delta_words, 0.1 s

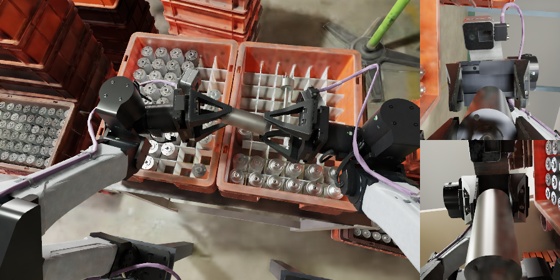R 66 435 184, -97 1 24, -2 99 -11, 67. L -14 435 213, 100 2 2, 1 -100 7, 34. Camera 666, -9 93 35, 100 10 0

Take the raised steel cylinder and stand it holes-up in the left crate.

R right 23 down 6 near 6 cw 5 open 1 L left 19 up 17 away 5 tipaway 4 tipright 1 close 16
